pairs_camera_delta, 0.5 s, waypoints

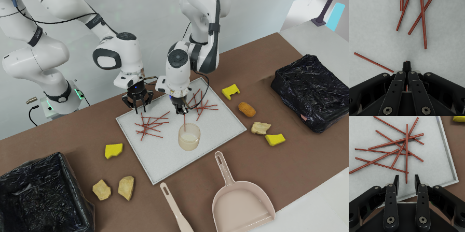R -152 -27 1088, 7 77 63, -97 19 -12, 33. L 19 -21 1101, 2 50 86, -49 -75 45, 2. Camera 961, 0 -52 -85

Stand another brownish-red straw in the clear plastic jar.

R: position x=+0 y=+0 z=+0 rotation rx=-0.1 ry=+0.0 rz=+0.0 grip=-1 | L: position x=+0 y=-7 z=-3 rotation rx=+0.3 ry=+0.1 rz=+0.3 grip=-2
